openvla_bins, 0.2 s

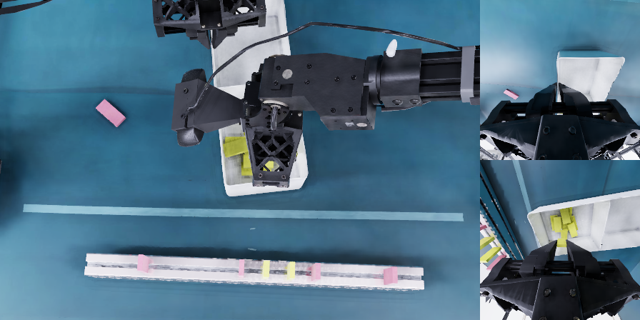R 45 -25 753, 2 26 97, 6 -96 26, 19. L -44 -180 816, 0 27 96, 99 -11 3, 2. Camera 798, -1 -27 -96

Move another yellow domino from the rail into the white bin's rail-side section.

128 131 136 128 128 128 0 128 128 128 128 128 128 0
